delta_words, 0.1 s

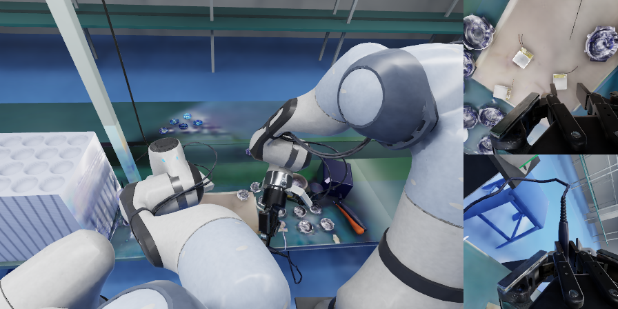R 121 652 283, -26 40 -88, -47 -85 -24, 16. L -142 707 387, 2 100 -2, 69 -3 -72, 35. Camera 742, 3 70 71, 100 -4 0

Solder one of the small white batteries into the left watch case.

R right 0 close 16 L left 6 down 9 away 3 tipaway 1 ccw 1 tipleft 1 open 1
